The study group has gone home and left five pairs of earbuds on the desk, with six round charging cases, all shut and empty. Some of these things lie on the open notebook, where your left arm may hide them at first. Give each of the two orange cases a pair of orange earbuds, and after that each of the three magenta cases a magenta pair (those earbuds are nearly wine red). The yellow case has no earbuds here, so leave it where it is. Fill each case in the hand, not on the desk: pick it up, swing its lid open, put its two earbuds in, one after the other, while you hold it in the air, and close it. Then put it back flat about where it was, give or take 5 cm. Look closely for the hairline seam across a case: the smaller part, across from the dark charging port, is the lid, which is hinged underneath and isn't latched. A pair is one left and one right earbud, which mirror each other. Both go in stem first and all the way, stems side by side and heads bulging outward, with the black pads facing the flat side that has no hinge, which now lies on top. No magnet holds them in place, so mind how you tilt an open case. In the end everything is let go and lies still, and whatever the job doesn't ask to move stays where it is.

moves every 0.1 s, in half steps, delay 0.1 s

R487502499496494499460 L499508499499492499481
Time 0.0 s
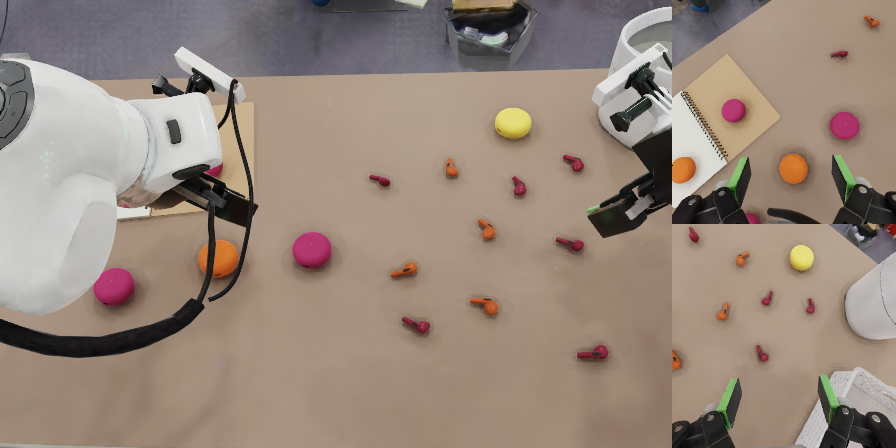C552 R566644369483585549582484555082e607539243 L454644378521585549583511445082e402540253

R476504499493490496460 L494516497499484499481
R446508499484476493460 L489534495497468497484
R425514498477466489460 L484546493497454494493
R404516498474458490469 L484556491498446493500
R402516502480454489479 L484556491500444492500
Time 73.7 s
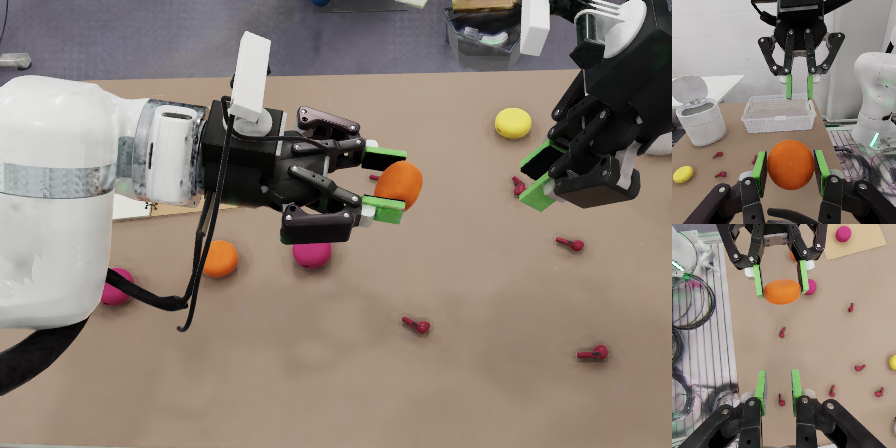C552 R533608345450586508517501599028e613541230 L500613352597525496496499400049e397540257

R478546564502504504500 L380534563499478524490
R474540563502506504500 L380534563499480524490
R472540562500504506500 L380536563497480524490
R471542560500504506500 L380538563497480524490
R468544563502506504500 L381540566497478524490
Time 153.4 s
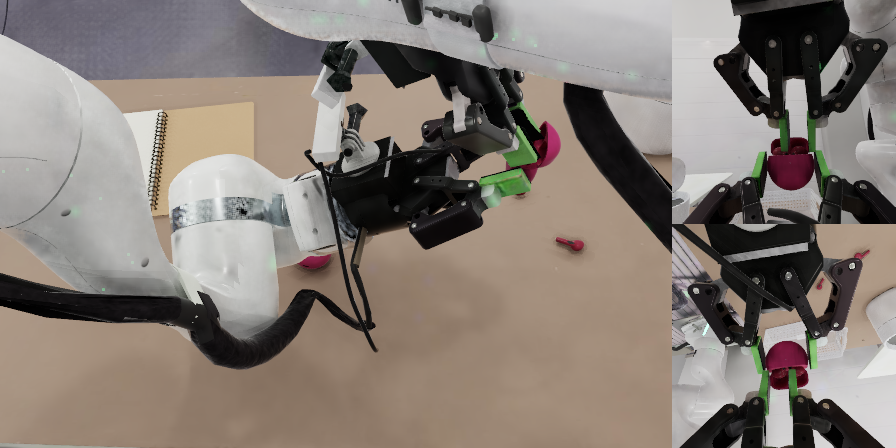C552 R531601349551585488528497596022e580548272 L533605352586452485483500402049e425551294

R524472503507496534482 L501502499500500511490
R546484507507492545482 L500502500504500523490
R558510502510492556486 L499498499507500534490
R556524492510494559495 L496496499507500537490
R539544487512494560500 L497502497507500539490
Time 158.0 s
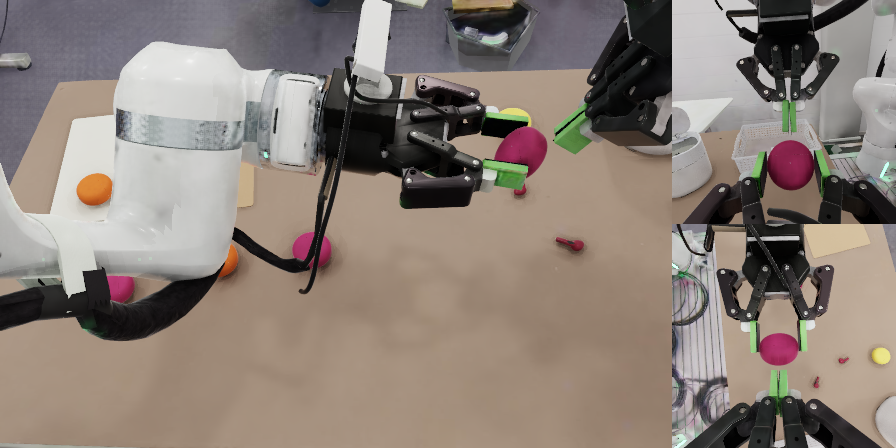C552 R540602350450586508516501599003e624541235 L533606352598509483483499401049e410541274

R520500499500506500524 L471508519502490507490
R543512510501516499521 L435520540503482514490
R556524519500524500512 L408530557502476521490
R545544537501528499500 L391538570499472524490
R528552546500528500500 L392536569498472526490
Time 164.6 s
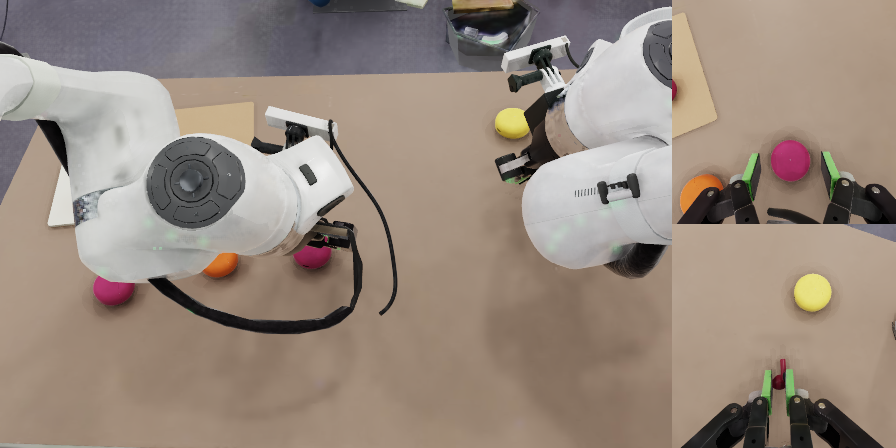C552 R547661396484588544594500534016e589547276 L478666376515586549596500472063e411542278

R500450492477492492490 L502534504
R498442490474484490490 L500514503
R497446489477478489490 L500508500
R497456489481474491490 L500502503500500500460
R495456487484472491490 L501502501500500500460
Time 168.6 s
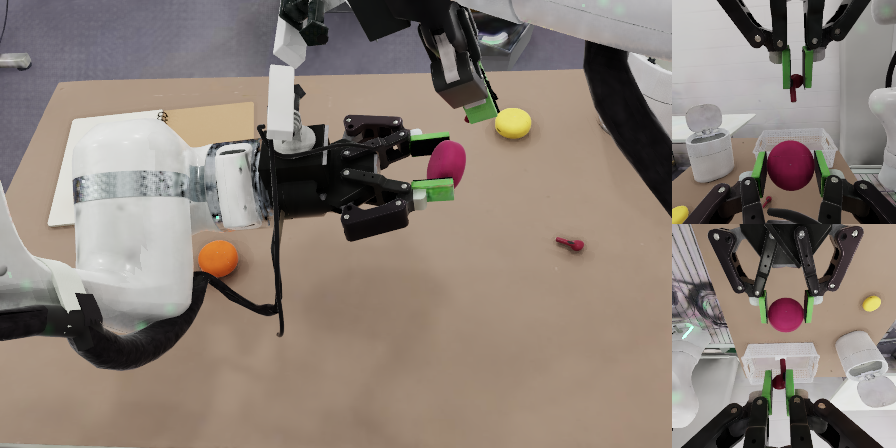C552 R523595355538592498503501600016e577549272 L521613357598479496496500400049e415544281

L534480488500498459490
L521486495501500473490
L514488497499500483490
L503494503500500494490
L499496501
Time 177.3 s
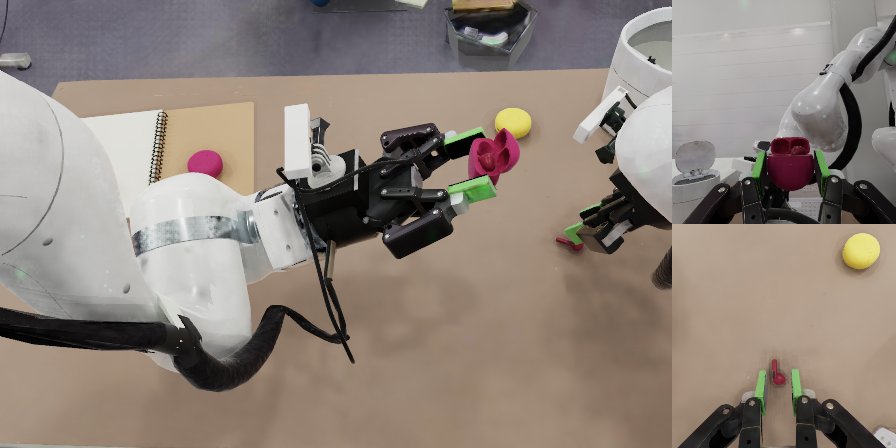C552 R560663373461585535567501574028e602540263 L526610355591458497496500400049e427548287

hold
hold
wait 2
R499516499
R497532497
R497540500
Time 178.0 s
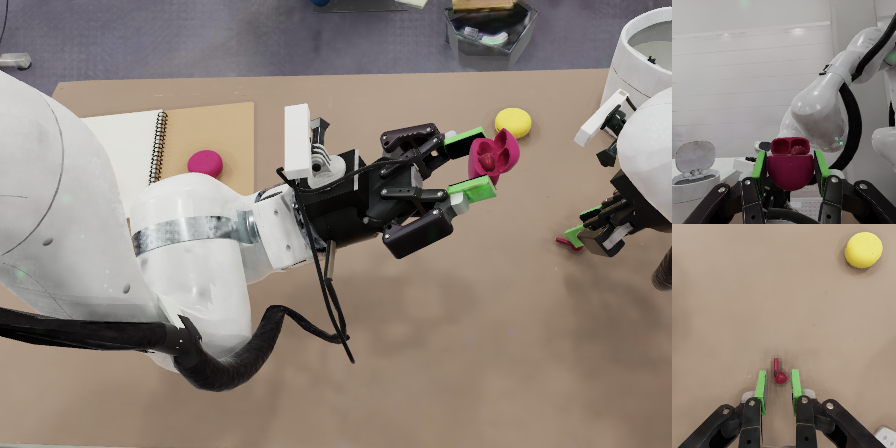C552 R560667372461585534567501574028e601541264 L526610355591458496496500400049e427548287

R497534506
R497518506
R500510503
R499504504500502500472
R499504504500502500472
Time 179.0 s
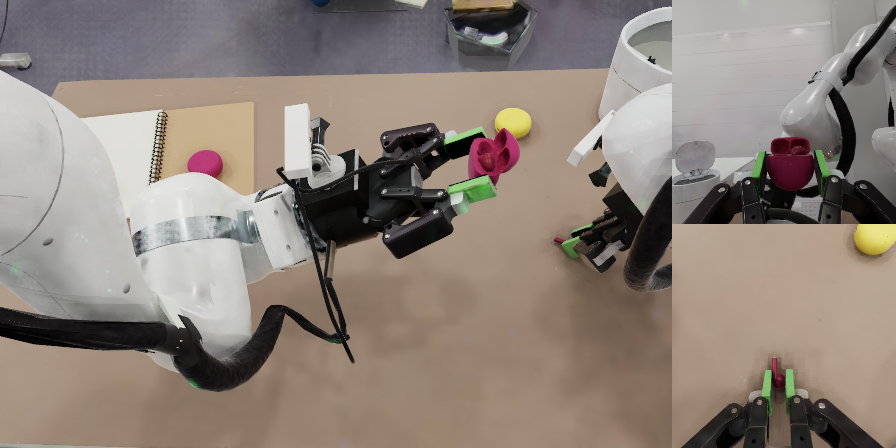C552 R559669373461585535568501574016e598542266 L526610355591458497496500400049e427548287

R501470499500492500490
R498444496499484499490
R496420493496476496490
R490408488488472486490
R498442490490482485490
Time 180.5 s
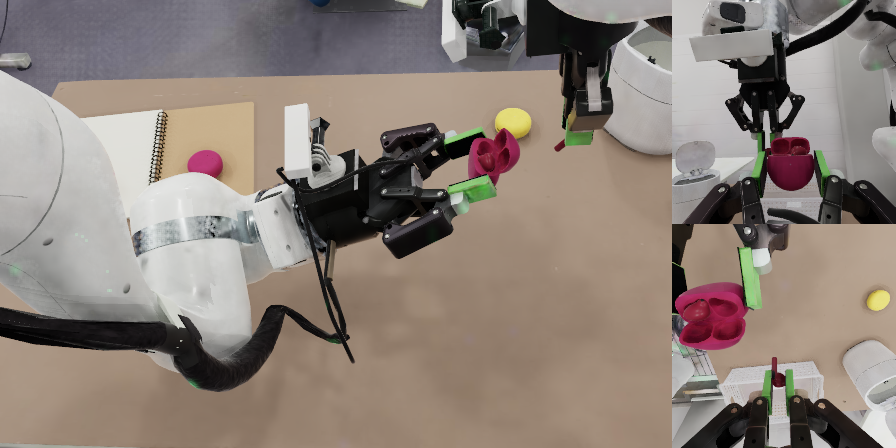C552 R544608362522598500504499600016e595542262 L526610355591458497496500400049e427548287

R433420478498488452490
R430448481500496456490
R429470485502500463490
R453494497502502477490
R470498500502502486490
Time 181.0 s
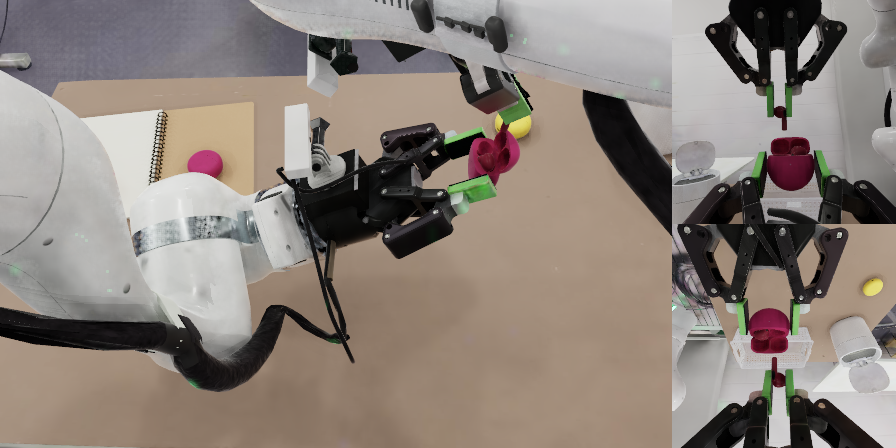C552 R528597357553585502498499600016e576549272 L526610355591458496496500400049e427548287

R493498502
R496498502
hold
hold
hold
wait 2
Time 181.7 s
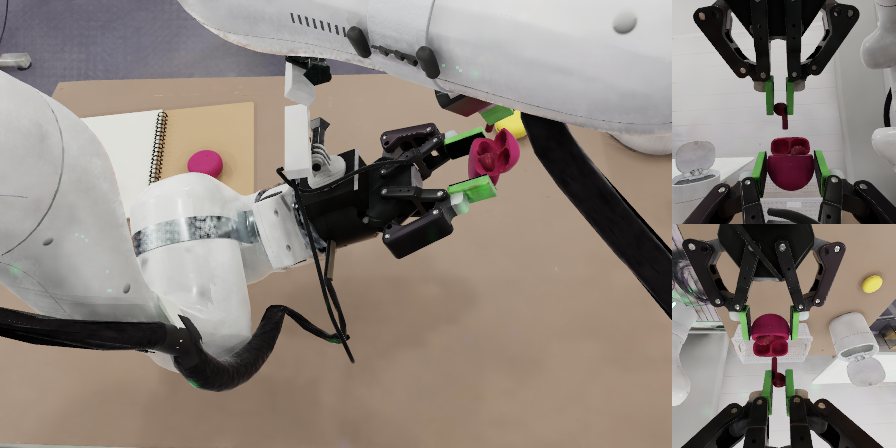C552 R526597357555584502498499600016e572552274 L526610355591458496496500400049e427548287

hold
hold
hold
R500514500497498500490
R500526500497494500490
R499534501
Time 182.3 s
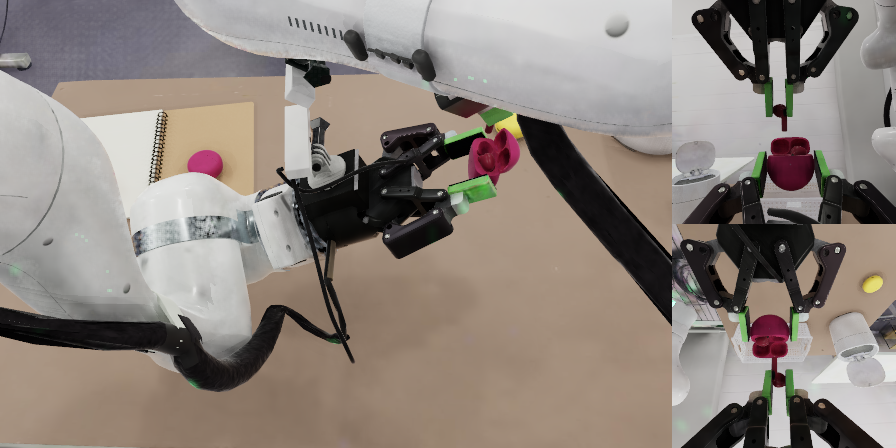C552 R526599357555583502497500600016e572552274 L526610355591458496496500400049e427548287

R497530500
R499518499
R497516497
R494510495
R490508493
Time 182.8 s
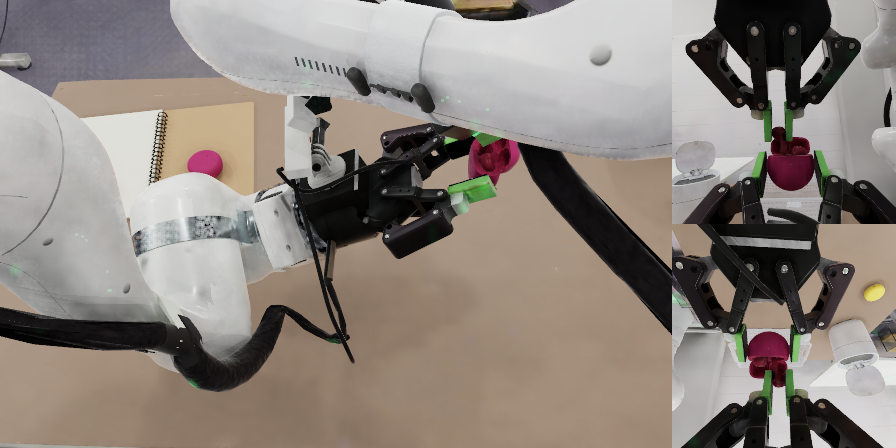C552 R526604357555583502496500600016e572552274 L526610355591458496496500400049e427548287

R493506496
R496510499
R501510499
R506510500
R503508500
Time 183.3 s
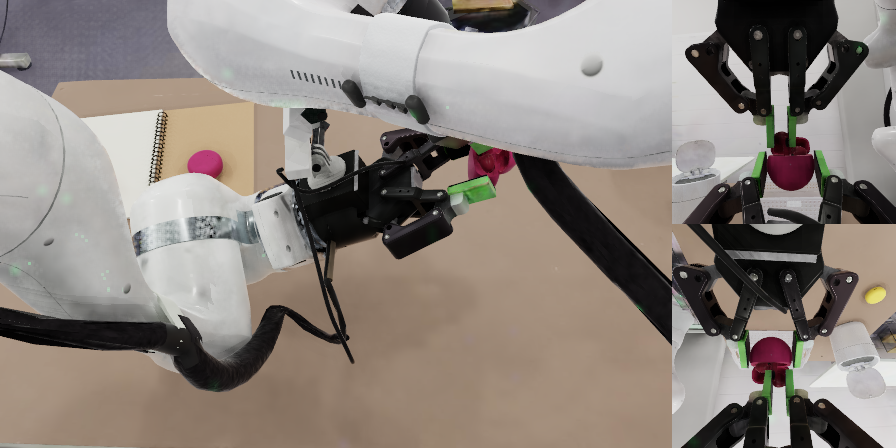C552 R525606357555583502496500600016e572552273 L526610355591458496496500400049e427548287

R500508500
R497504497
hold
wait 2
R500500500500500500514
R500498500500500500506
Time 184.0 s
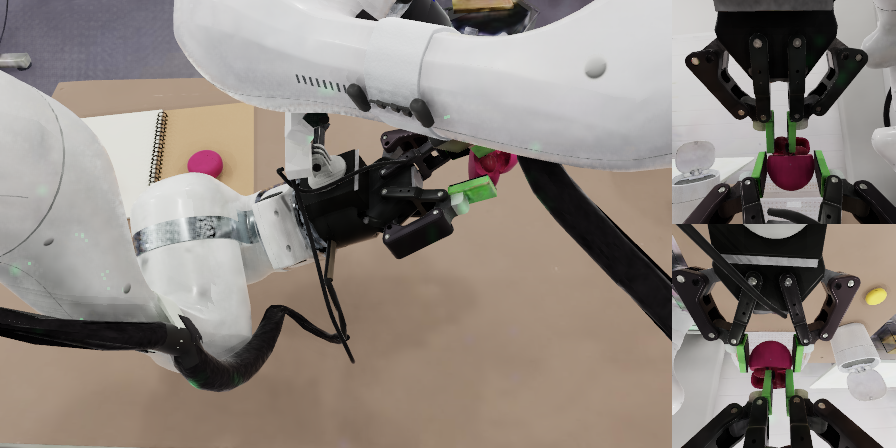C552 R525606357555583502496500600016e572551273 L526610355591458496496500400049e427548287

R500498500500500500506
hold
R501486499499500507500
R504474498499500516500
R521472489498502534482 L500500500499500510490
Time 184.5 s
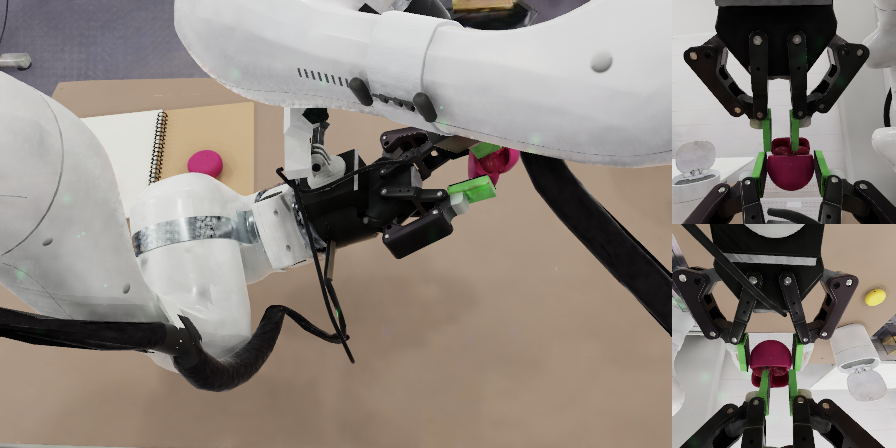C552 R525603357548588502497500600020e580548269 L526610355591459497496500400049e424547285

R538484480500504547482 L500502500501500523490
R552508486501504558486 L499498499501500534490
R555522491502502562500 L497498497501500537490
R541544497501502564500 L498504496501500540490
R528552496501502564500 L498504496501500540490
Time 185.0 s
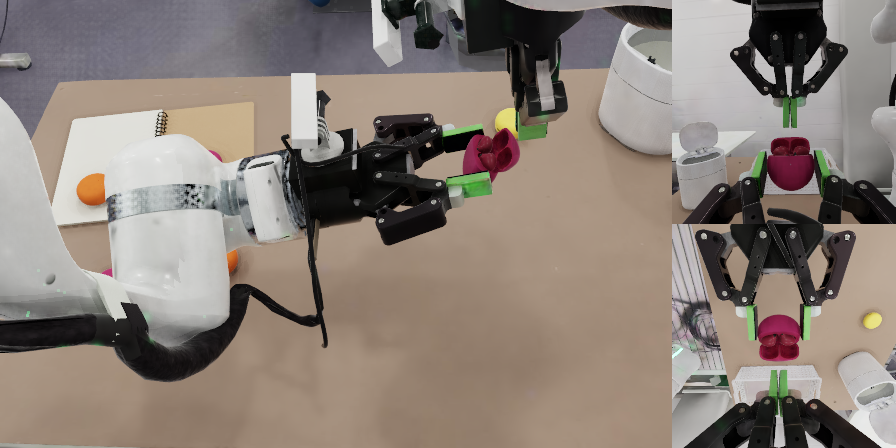C552 R536605355503600501500499600004e602540257 L525611355599484497497500400049e414543279

R503554497501502564500 L499500499501500540490
R489550500501502564496 L500500497501500540490
R480534498500502555514 L503502497501500531490
R480520498500500544500 L501502499501502523490
R486504498501500523500 L501504499500502511490
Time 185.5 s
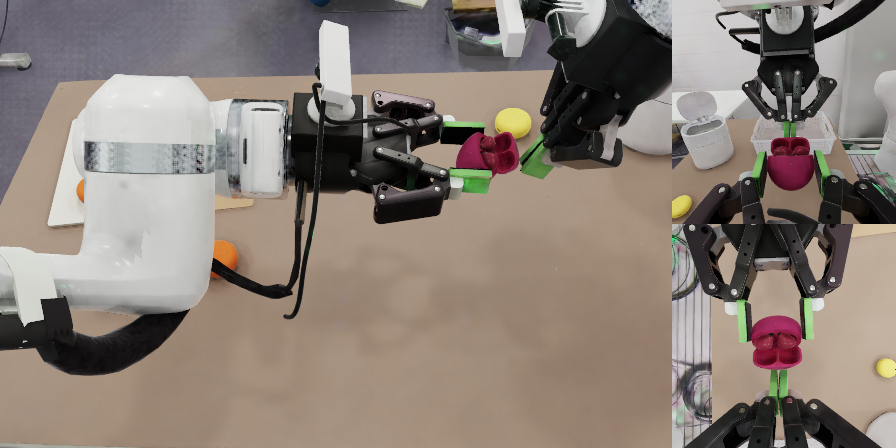C552 R534615354454589501503500600013e618539247 L525610355599514498498500400049e403540273

R494502500500500508490 L500502500
R497498497500500500486
R499498499500500500489 L500504497
hold
hold
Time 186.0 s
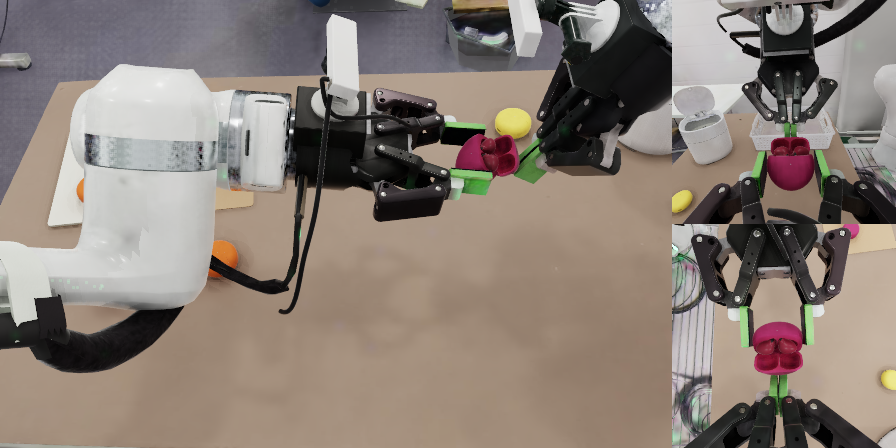C552 R534616354451587501503500600003e619540247 L525611355599516497497500400049e403540272

hold
R499492501
R496486502500498500496
R499482501500498500514
R500484500
R500484500
R499484499500500500491
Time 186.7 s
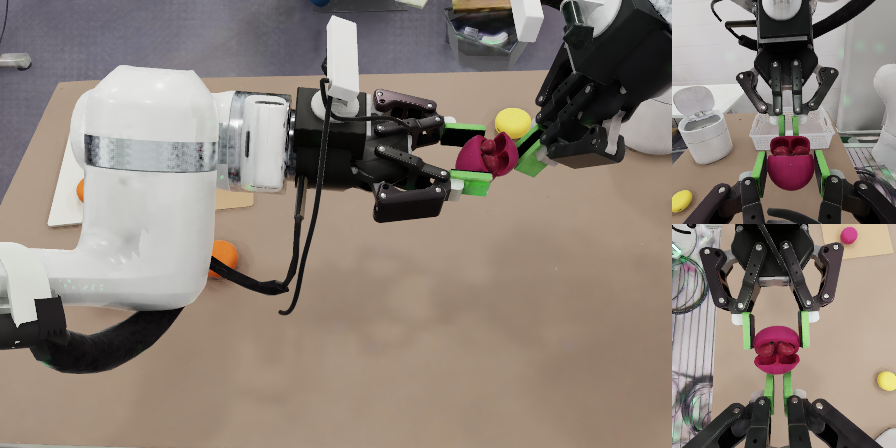C552 R533612355450587501502500600018e619540247 L525611355599516497497500400049e403540272

R494482500500500500486
R492484500501500499490
R489488500
R487490499
R489496500
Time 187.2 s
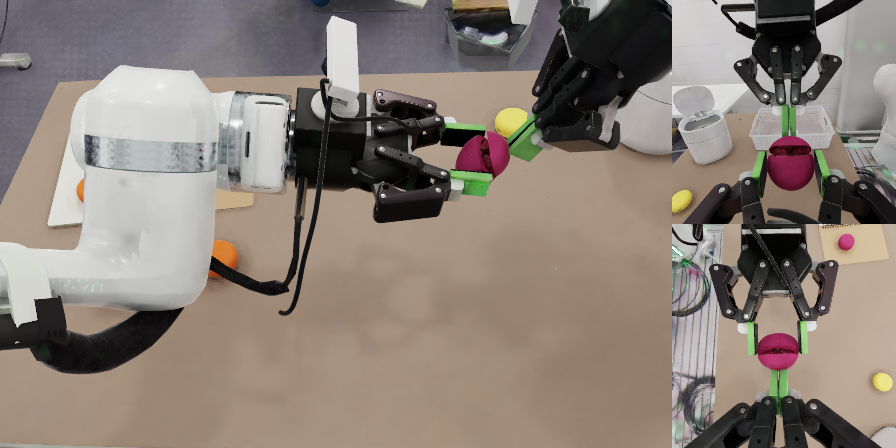C552 R531608354451587502502499600003e619540247 L525611355599516497497500400049e403540272

R489500503
R492504503
R494504503
R499500501
R500498500
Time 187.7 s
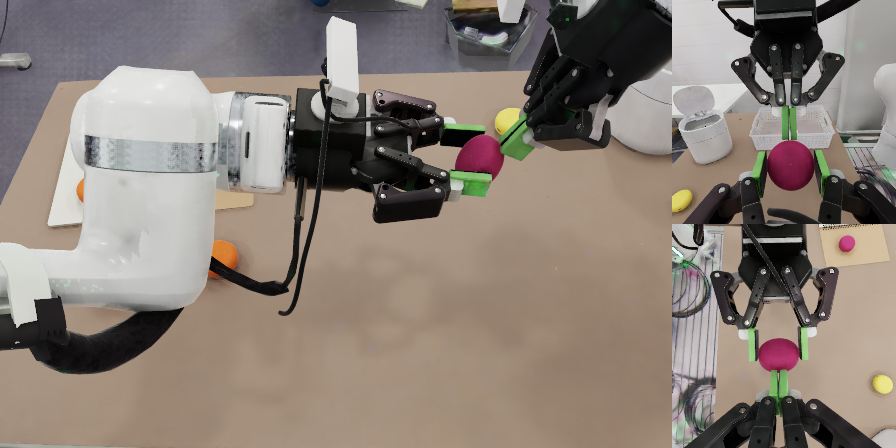C552 R530608354451587501502500600003e619540247 L525611355599516497497500400049e403540272

R507492501
R516488501
R514490500
R507498498
hold
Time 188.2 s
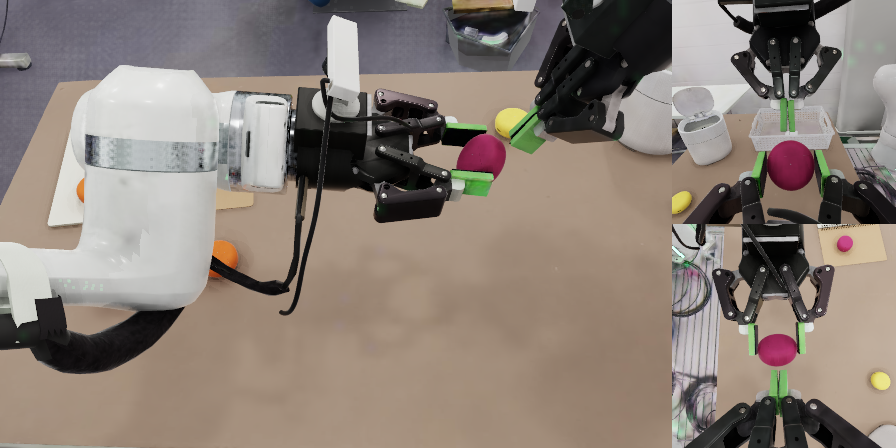C552 R532606354451587501502500600003e619540247 L525611355599516497497500400049e403540272

hold
hold
hold
R509500503500500500540 L486508506500498506490
R516500501500500500540 L472514512500498511490
R538498500499500499540 L441532525501496523490
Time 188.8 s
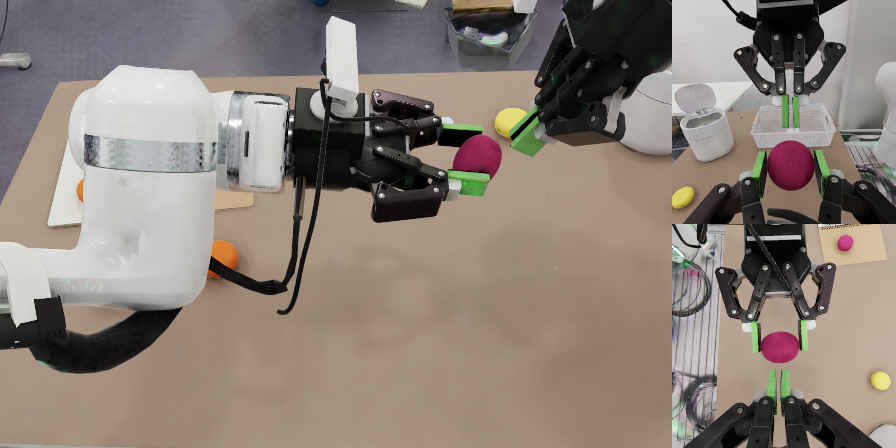C552 R533606355451587502503500600016e620540246 L523613357598520499499500400049e402540272

R554496495499500499540 L418546532500494530490
R564498496500500494540 L402562537498492537490
R562504495500498492540 L405566534498492540490
R559510495498498490539 L411576537497492541490
R564512496500500492530 L416580534497492538490
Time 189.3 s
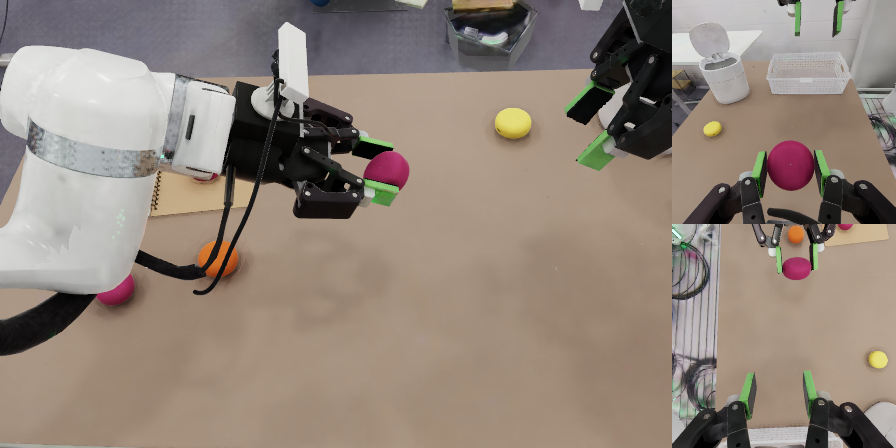C552 R547607355456590501502500600061e624540243 L500629367587550506507500400049e399540271

R562518495500500492521 L423592532496492540490
R555526494500500492511 L427598531496490540490
R544540497498500490500 L444606524496492540490
R538546497500500492500 L454610520496492540490
R523546499501500493500 L472598512495492534490
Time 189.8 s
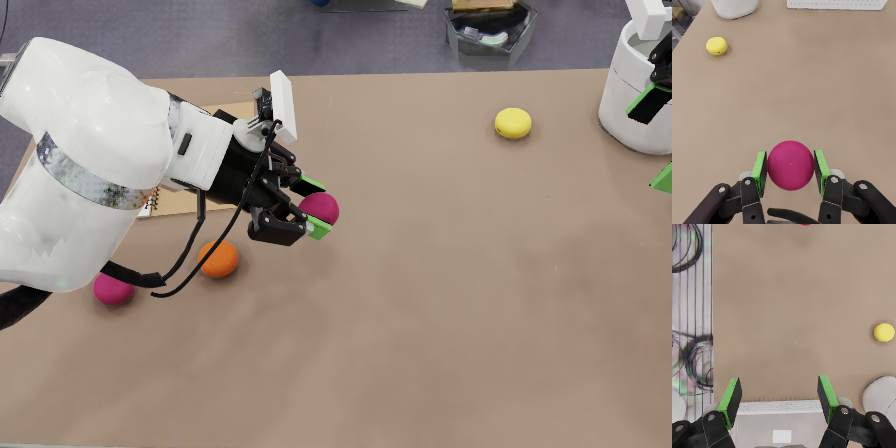C552 R561616354464593500502501600081e625541241 L481659374561579509516499401049e407542277

R513540501500500494500 L486578509497494527490
R504526501 L496548504496496516490
R501516501 L497532503498498511490
R501506501 L501516501
L500514500
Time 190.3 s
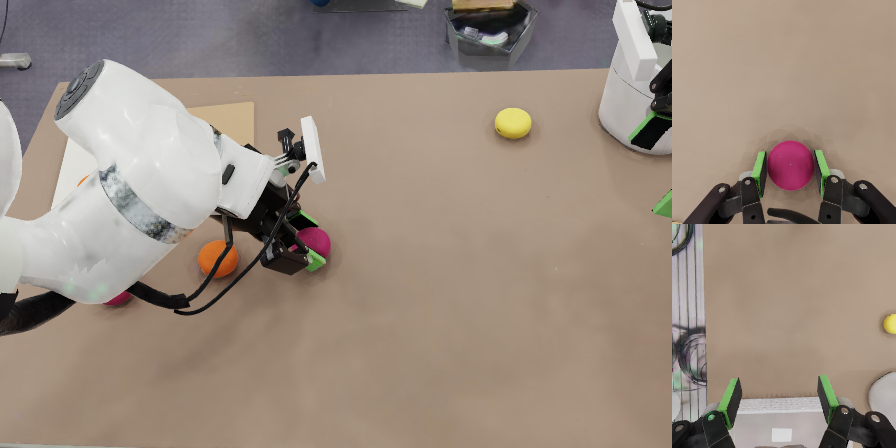C552 R562621354466594500502501600081e624541241 L480669375551586509518499402049e416544282

L501512501
L503508503
L503504503
hold
hold
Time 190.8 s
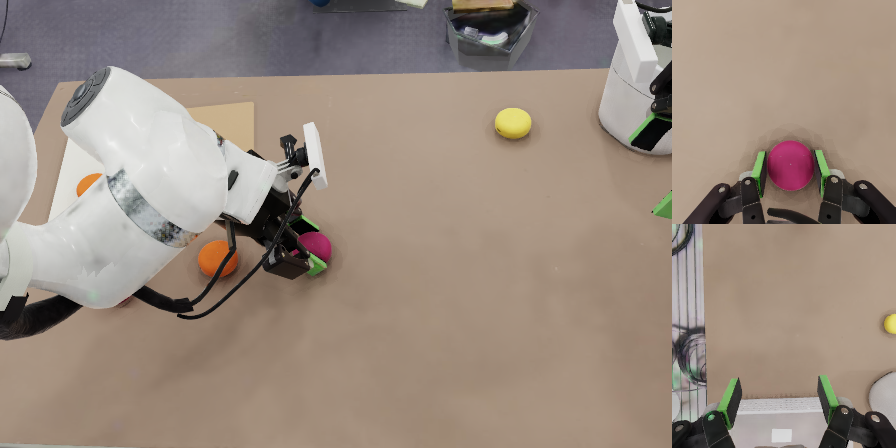C552 R562621354466594500502501600081e624541241 L480671375551586509518499402049e417544283

hold
L500502500500500500514
L500500500500500500514
L500500500500500500514
L500496500500500500508
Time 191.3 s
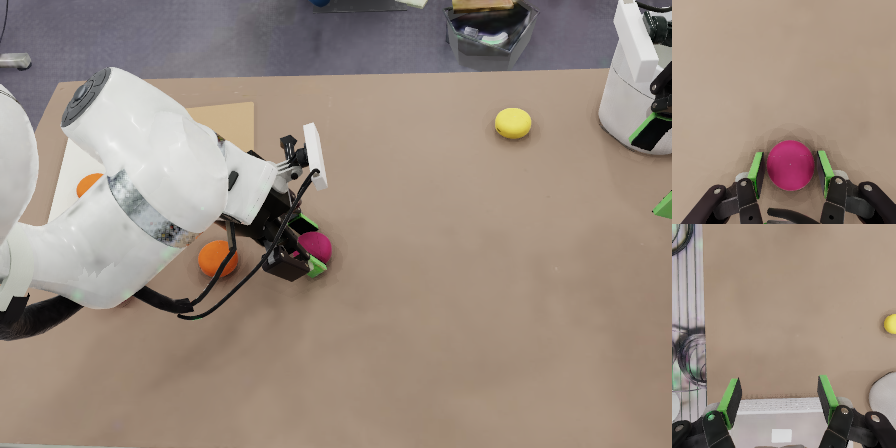C552 R562621354466594500502501600081e624541241 L480671375551586509518499402063e416544282

L500482500
L500470500
L499444499500500500519
L498432496500500500519
L497416494500500500516
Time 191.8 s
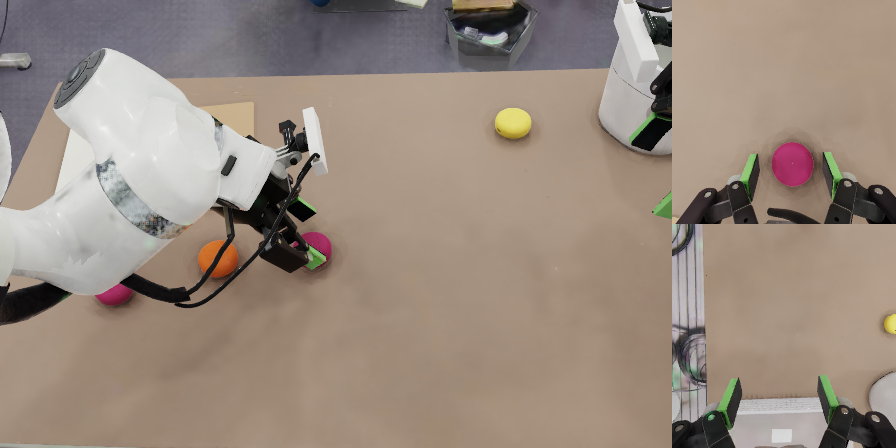C552 R562621354466594500502501600081e624541241 L481662376551585509519500402074e412543279

L497416494500500500508
L496430496
L496444496
L497474497
L499490499
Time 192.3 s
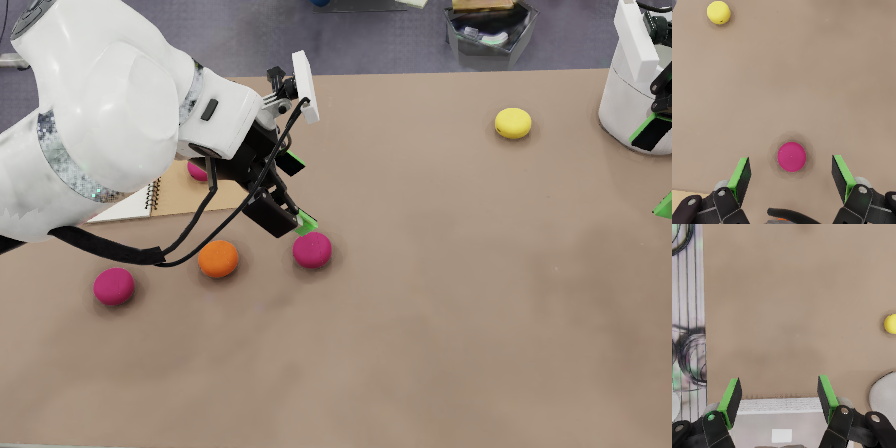C552 R562621354466594500502501600081e624541241 L480646375551585510519500402082e403540273

hold
hold
hold
hold
hold
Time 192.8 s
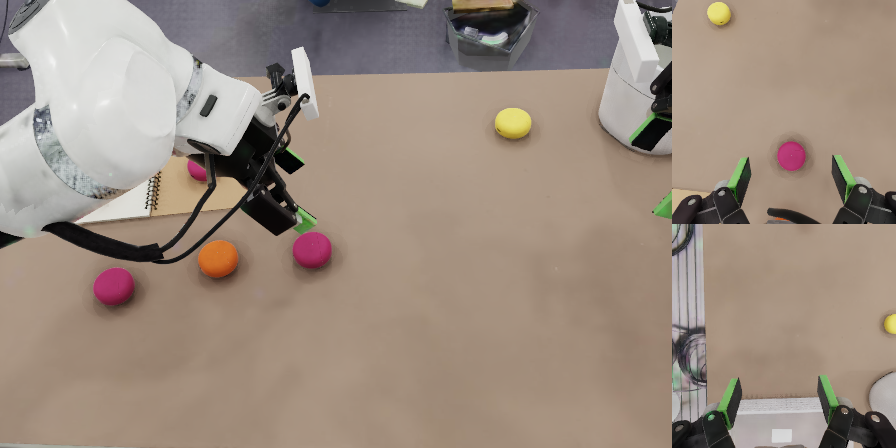C552 R562621354466594500502501600081e624541241 L480646375551585509519500402082e402540272

hold
hold
hold
hold
hold
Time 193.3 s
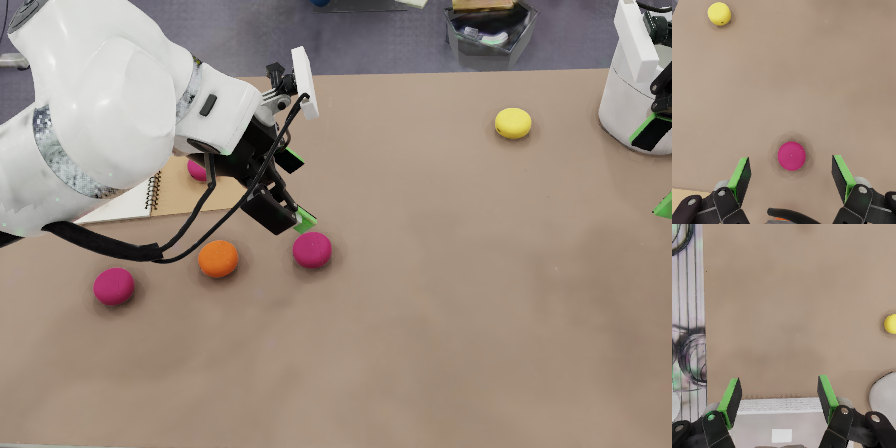C552 R562621354466594500502501600081e624541241 L480646375551585510519500402082e402540272

hold
hold
hold
hold
